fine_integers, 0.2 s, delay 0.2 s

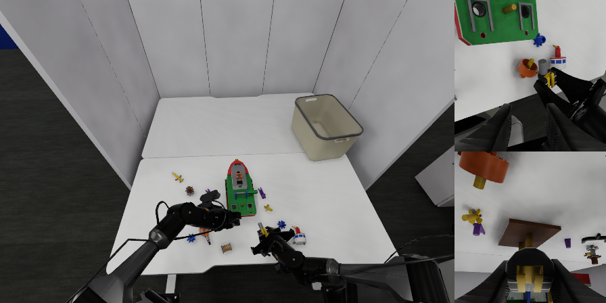R 216 -59 136, 68 26 -69, -36 93 1, 34. L 223 59 227, 14 -64 -76, -8 -77 63, 30. Camera -45 70 929, 65 0 -76, -3 -100 -3
21624,-5939,13594,-4197,22986,1923,3376,22340,5889,22689,24435,-317,2111,2974

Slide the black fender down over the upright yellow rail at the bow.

20208,-4795,14853,-4895,22310,2324,0,23540,-159,18526,24095,1146,-270,2946
